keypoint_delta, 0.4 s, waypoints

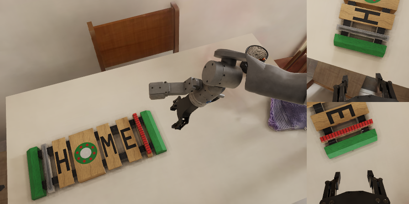R 68 677 363, -37 93 6, -3 -8 100, 56. L -444 678 168, 23 93 28, 63 8 -77, 59. Camera 811, 0 85 53, 100 0 0

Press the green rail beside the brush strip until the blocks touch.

done
